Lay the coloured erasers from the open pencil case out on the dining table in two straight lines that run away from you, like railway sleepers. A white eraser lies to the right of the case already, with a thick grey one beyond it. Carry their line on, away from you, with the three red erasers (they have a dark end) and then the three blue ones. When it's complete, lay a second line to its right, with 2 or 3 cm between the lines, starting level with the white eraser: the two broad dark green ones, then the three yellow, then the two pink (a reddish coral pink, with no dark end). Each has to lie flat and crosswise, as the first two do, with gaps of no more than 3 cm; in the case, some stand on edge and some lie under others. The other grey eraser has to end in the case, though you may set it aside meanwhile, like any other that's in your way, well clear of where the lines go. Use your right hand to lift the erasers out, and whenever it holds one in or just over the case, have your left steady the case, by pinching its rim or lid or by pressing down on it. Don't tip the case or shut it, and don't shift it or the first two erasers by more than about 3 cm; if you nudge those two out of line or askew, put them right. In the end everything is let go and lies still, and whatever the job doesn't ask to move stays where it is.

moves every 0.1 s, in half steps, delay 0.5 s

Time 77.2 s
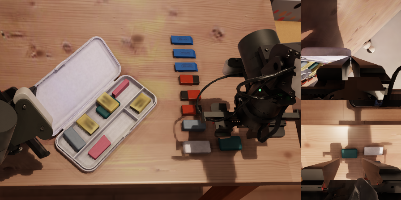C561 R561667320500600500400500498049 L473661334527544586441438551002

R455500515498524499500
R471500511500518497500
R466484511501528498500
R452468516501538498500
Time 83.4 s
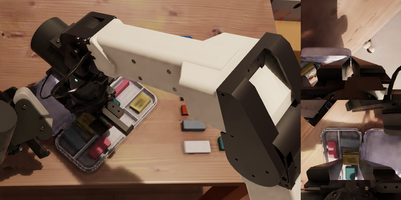C561 R497672324501600500422501563038 L473661334527544586441438551002

R501448498
R501462498
R501484498
hold
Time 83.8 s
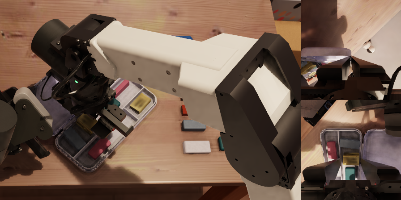C561 R496670324501600500422501563046 L473661334527544586441438551002

hold
hold
R513504516500500500490
R529506531500500500490
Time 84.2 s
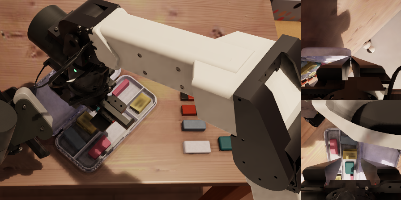C561 R496664324500600500422500563046 L473661334527544586441438551002

R542514546500500500494
R545522553
R530526539
R515530522499494502500
R502526507
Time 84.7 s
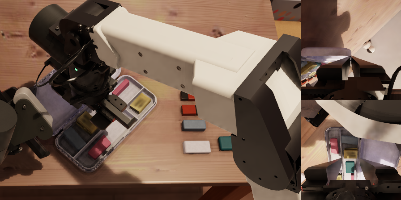C561 R500665328501600500423501564037 L473661334527544586441438551002

R500526503
R499524502
R498524503
R498520503
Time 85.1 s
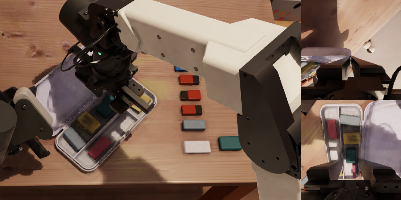C561 R505669334501600500423501563037 L473661334527544586441438551002

R499518502
R499512502499500502492
R499508502499500502492
R499504502499500502486
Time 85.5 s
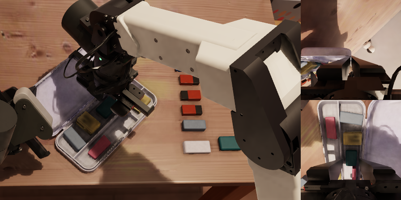C561 R505673334501600500422501562037 L473661334527544586441438551002

R499500502500500503489
R499498502500500503492
R499498502500500503492
R499488502499500502492
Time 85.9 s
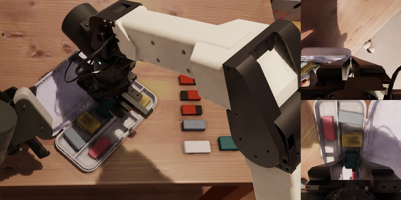C561 R505675334501600499422501562029 L473661334527544586441438551002

R499478502
R500462500
R501450498
R501464498
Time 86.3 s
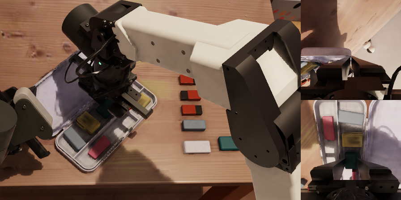C561 R505675334501600500422501562027 L473661334527544586441438551002

R502484497
R502498497
hold
hold
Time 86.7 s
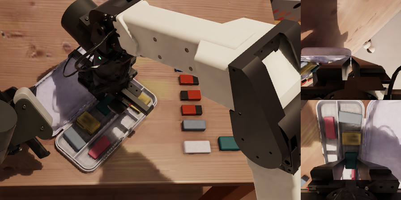C561 R505668334500600500422500562027 L473661334527544586441438551002

R521494496500514500490
R541488497500526500490
R561488500502532501490
R571492500502532501490
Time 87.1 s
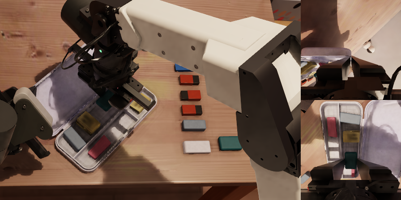C561 R505667334500600499422501562027 L473661334527544586441438551002

R564496500502526501490
R561498500502524501490
R565500498503524502490
R570500499502524501490
R568500500502524501490
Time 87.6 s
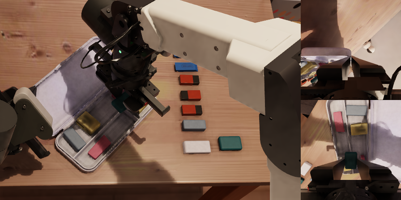C561 R518666333501600498435502576027 L473661334527544586441438551002

R571502500502524501490
R571504497503524502490
R570504499503524502490
R570506499502524501490
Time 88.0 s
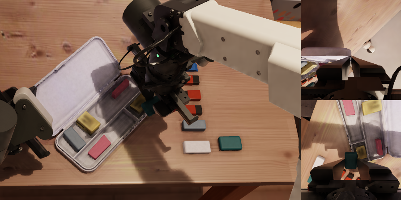C561 R531666332501600499447502585027 L473661334527544586441438551002

R570506499502524501490
R570510499502526501490
R571514500503528502490
R556512501502522501490
